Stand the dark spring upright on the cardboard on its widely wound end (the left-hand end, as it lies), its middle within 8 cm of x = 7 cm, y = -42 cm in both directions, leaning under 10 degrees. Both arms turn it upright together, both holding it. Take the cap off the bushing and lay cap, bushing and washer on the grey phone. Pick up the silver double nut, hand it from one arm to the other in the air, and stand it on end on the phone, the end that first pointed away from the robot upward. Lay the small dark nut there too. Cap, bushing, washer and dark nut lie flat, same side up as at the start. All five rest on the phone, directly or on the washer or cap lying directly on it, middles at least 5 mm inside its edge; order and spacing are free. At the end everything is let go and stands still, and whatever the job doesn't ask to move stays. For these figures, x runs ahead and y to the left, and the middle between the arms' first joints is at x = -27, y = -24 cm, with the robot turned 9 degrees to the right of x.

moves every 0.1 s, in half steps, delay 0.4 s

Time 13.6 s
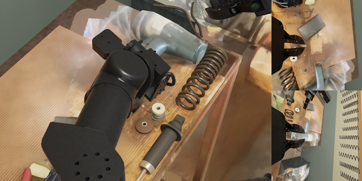C551 R546674454426557534541499591026e662667455 L493710401483594530574492566014e488631303

L497490495512516509490
L495488499519522512490
L492492491521526513490
L493492492521526513490e519520441
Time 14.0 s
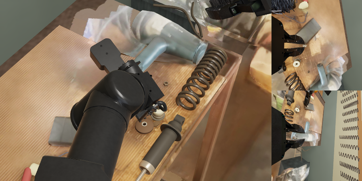C551 R546674454426557534541499591026e662667455 L490709399482589542583491556014e489631292

L495492491521526513490e520520442
L496492493521526513490
L494492494520524514490
L494492494521524513490
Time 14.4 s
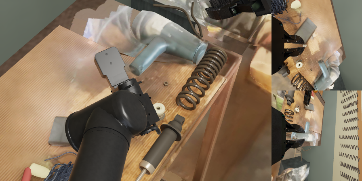C551 R546674454426557534541499591026e662667455 L489708397483580558592492538014e492633282

L496494493518522511490
L494496490515520510490
L498494497510510506490
L498498497
